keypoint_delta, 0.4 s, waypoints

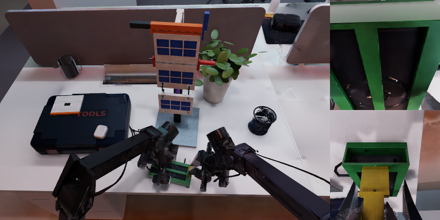R 72 728 297, -54 83 15, -27 0 -96, 19. L -3 782 316, 26 96 -8, 26 1 97, 78. Camera 815, -3 79 61, 100 3 0

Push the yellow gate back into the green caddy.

R500508501497502479507501517 L500500500489500460511500540
